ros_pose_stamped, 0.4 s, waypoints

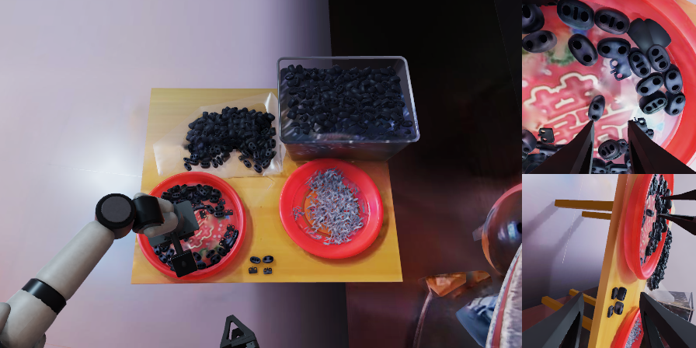R 305 -15 56, 78 33 -53, 49 20 85, 45. L 498 118 40, -1 2 -100, -40 92 2, 27. Camera 282 -76 980, 36 1 -93, 2 -100 -1
right_pose: {position: {x: 0.3046, y: -0.0152, z: 0.0561}, orientation: {x: 0.484, y: 0.728, z: 0.406, w: 0.266}}
right_gripper: {position: 0.0452}
left_pose: {position: {x: 0.4975, y: 0.1185, z: 0.0399}, orientation: {x: 0.203, y: -0.979, z: -0.012, w: 0.002}}
left_gripper: {position: 0.0268}

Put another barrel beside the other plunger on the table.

right_pose: {position: {x: 0.3046, y: -0.0152, z: 0.0560}, orientation: {x: 0.485, y: 0.728, z: 0.406, w: 0.265}}
right_gripper: {position: 0.0449}
left_pose: {position: {x: 0.4977, y: 0.1074, z: 0.0341}, orientation: {x: 0.120, y: -0.993, z: -0.001, w: 0.002}}
left_gripper: {position: 0.0275}
